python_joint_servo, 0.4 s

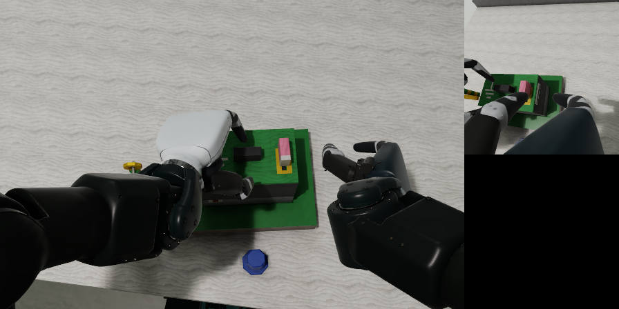R joints -134 -34 130 -12 165 19 -58, 486 -109 259, 56 41 -72, 30 -91 -29, 29, tips -6 68 200, 0 113 197, -12 80 139, -35 88 135, -57 99 133. L joints -133 24 -138 -17 -100 11 36, 471 19 211, -1 -58 -82, 96 21 -16, 53, tips -17 69 178, -8 174 173, 5 111 123, 28 117 119, 51 127 115. Camera 196 -3 1006, 33 5 -94, 14 -99 0
right.servo_j([-2.335, -0.590, 2.274, -0.212, 2.873, 0.326, -1.006])
right.gripper.move(0.029)
right.move_thumb(-0.006, 0.068, 0.200)
right.move_index(0.000, 0.113, 0.197)
right.move_middle(-0.012, 0.080, 0.139)
right.move_ring(-0.035, 0.088, 0.135)
right.move_little(-0.057, 0.099, 0.133)
left.servo_j([-2.320, 0.425, -2.403, -0.298, -1.742, 0.188, 0.631])
left.gripper.move(0.053)
left.move_thumb(-0.017, 0.069, 0.178)
left.move_index(-0.008, 0.174, 0.173)
left.move_middle(0.005, 0.111, 0.123)
left.move_ring(0.028, 0.117, 0.119)
left.move_little(0.051, 0.127, 0.115)

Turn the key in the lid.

right.servo_j([-2.325, -0.373, 2.313, -0.068, 2.991, 0.365, -0.988])
right.gripper.move(0.034)
right.move_thumb(-0.007, 0.068, 0.200)
left.servo_j([-2.353, 0.603, -2.433, -0.468, -1.715, 0.150, 0.604])
left.gripper.move(0.060)
left.move_thumb(-0.017, 0.069, 0.179)
left.move_index(-0.008, 0.173, 0.173)
